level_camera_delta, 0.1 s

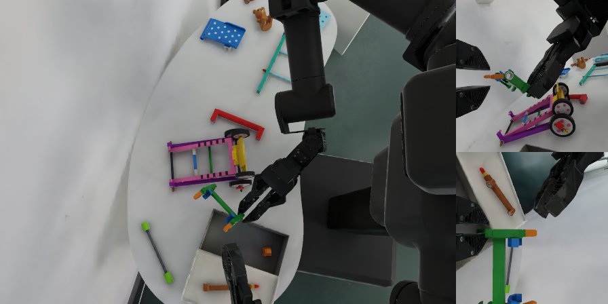R 38 764 29, -61 48 -64, -69 7 72, 12. L 4 700 -53, -24 29 93, -26 90 -34, 23. Camera 963, 0 97 24, 100 0 0

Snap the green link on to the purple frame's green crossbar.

R500500500500500500488 L506503503502497498501
